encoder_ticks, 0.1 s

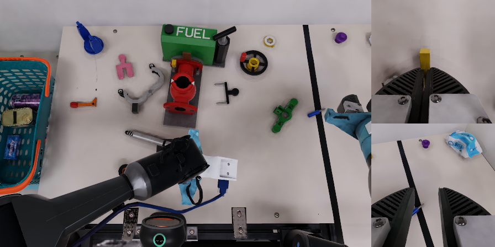R joints -16 59 -34 -20 17 17, 307 -395 180, 75 -31 -59, -32 -94 9, 28. L joints -61 106 -72 0 56 36, 184 -26 43, 5 -7 -100, -99 11 -6, 3. Camera 106 -15 709, 28 1 -96, 0 -100 -1
1862,2718,1661,1821,2242,2245,28,1354,3256,1234,2053,2680,2462,3

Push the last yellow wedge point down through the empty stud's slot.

1883,2741,1654,1680,2147,2267,27,1367,3226,1263,2089,2651,2451,0
